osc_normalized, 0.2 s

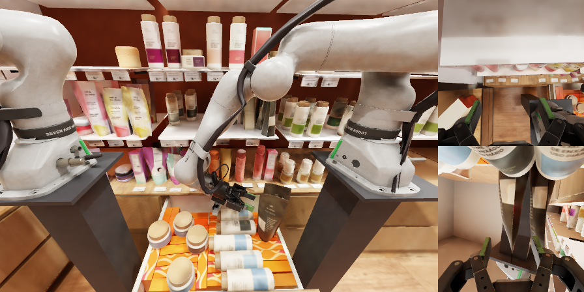R 16 -158 358, -35 -91 -21, 93 -32 -17, 68. L 137 683 956, 49 -1 -87, 1 -100 2, 91. Camera -427 -3 851, 89 -3 -46, -2 -100 1

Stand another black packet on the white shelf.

[-0.022, -0.070, -0.004, 0.000, 0.000, 0.000, -0.49, 0.000, 0.000, 0.000, 0.000, 0.000, 0.000, -1.00]
